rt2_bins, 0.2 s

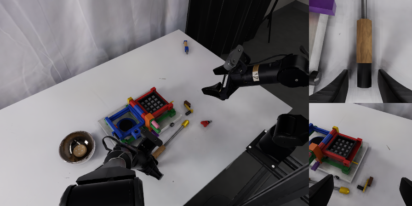R 247 -194 227, 74 29 -60, 38 -92 2, 92. L 225 83 17, 8 -41 -91, -98 -18 0, 39. Camera 0 227 697, 49 -37 -79, -60 -80 0

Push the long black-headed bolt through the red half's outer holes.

0 128 128 128 128 128 128 21 129 128 128 128 128 128 157
